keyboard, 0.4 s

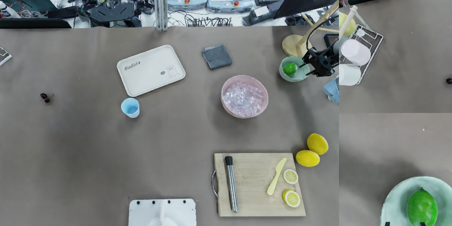R 625 734 474, -4 98 17, -58 -16 80, 42. L -782 509 383, -3 99 16, 98 6 -18, 88. Camera 823, 0 94 34, 100 0 0

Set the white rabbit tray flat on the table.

R> d5 r6 s7 i1 j2 x16
